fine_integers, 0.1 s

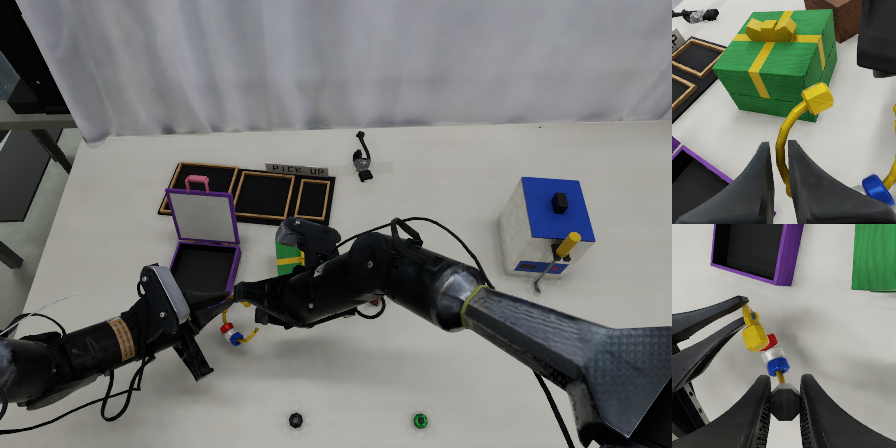R 296 116 106, 5 63 -78, 15 -78 -61, 15. L 319 190 82, 60 -63 -48, -78 -58 -23, 4. Camera 75 18 655, 56 3 -83, 5 -100 0
29635,11586,10594,-24616,-1607,-1274,1472,31862,19044,8184,21457,-12693,14151,419

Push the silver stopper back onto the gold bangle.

29462,11749,10577,-24589,-1653,-1216,1150,31890,19055,8198,21445,-12680,14166,0
